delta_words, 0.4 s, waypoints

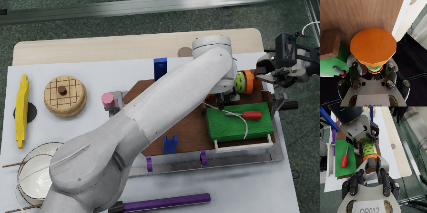R 243 817 418, -84 54 10, 12 0 99, 21. L 171 872 411, 27 93 26, -10 -24 97, 66. Camera 1014, 0 93 37, 100 0 0

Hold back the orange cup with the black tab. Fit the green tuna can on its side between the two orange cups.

R left 3 up 1 tipaway 0 close 21 L left 1 up 21 near 3 tipnear 1 open 2
